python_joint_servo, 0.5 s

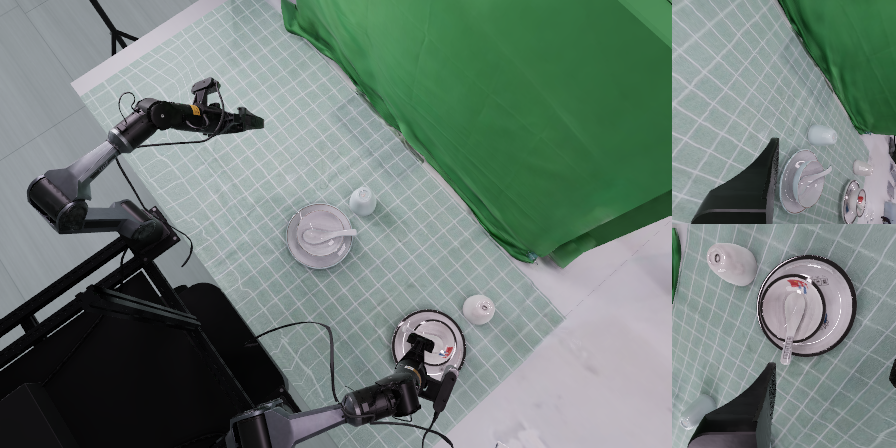R joints -23 86 -67 6 55 36, 321 -382 181, 33 4 -94, -81 -49 -30, 98. L joints 10 71 -57 -34 44 -16, 347 278 244, 69 -27 -68, 43 -60 67, 97. Camera 195 -275 1318, 16 21 -97, 79 -61 0
right.servo_j([-0.401, 1.501, -1.178, 0.108, 0.954, 0.626])
right.gripper.move(0.098)
left.servo_j([0.180, 1.233, -0.998, -0.592, 0.762, -0.278])
left.gripper.move(0.097)

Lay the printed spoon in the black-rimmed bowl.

right.servo_j([-0.513, 1.288, -1.019, 0.068, 0.829, 0.437])
left.gripper.move(0.099)
